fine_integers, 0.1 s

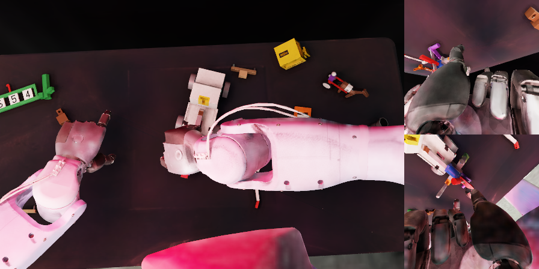R 356 42 171, 24 -7 -97, -39 -92 -3, 28, tips -52 -70 199, -47 -106 199, -28 -75 101, -8 -76 93, 11 -84 84. L 428 237 115, 21 -4 -98, 98 2 21, 80, tips -60 50 197, -59 145 197, -28 79 97, -7 80 91, 12 87 82. Camera 240 24 946, 20 -2 -98, -11 -99 0
35574,4234,17119,30323,-6182,3881,2773,-5182,-6998,19893,-4743,-10563,19880,-2824,-7465,10094,-831,-7572,9257,1128,-8387,8371,42814,23717,11536,20723,21026,1805,8018,-5965,5011,19738,-5916,14539,19703,-2765,7878,9658,-690,8022,9071,1243,8668,8216

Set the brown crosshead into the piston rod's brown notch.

35578,4255,17138,30327,-6192,3888,2949,-5152,-7063,19873,-4714,-10487,19853,-2824,-7465,10094,-831,-7572,9257,1128,-8387,8371,43607,24830,11336,20560,21714,2069,8270,-5949,5054,19744,-5892,14485,19709,-2776,7893,9638,-685,8015,9079,1243,8669,8216
